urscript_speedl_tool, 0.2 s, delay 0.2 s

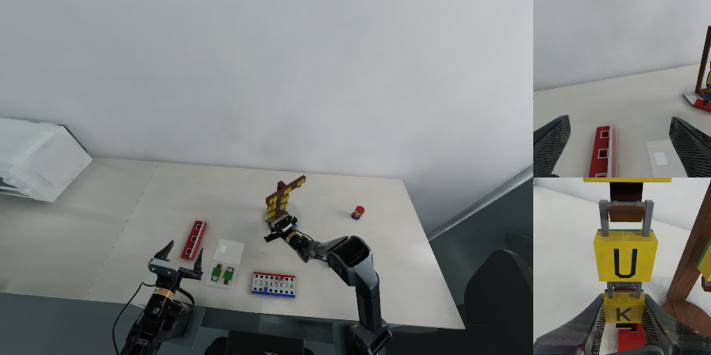R 42 851 445, -56 36 75, 80 0 60, 33. L -252 705 259, 17 17 97, 97 15 -20, 100. Camera 917, 2 78 63, 100 -2 0

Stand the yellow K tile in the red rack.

speedl(in_tool([-0.003, -0.002, -0.025, 0.00, 0.00, 0.00]), a=5) # right
rq_move(192) # right
speedl(in_tool([0.000, 0.000, 0.000, 0.00, 0.00, 0.00]), a=5) # left
rq_move(0) # left
